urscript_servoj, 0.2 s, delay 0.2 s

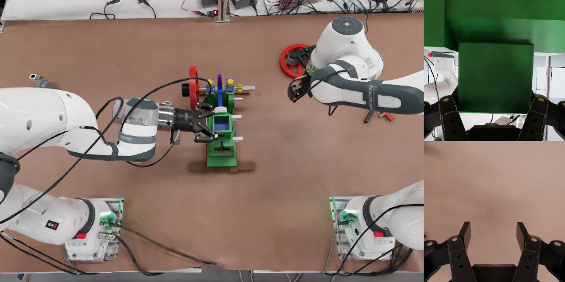R joints 36 -7 -6 -138 -1 132 13, 409 -285 203, -1 0 -100, 33 -94 0, 60. L joints -20 2 -27 -144 -122 132 -31, 296 10 225, 1 -94 -33, 100 1 -2, 69. Camera -47 30 1042, 33 2 -94, -1 -100 -3
servoj([0.6308, -0.1152, -0.0977, -2.4089, -0.0152, 2.2954, 0.2236]) # right
rq_move(81) # right
servoj([-0.3445, 0.0399, -0.4775, -2.5183, -2.1287, 2.3059, -0.5325]) # left
rq_move(53) # left

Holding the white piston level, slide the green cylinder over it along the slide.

rq_move(82) # right
servoj([-0.3415, 0.0724, -0.4682, -2.5048, -2.0941, 2.2950, -0.5450]) # left
rq_move(171) # left
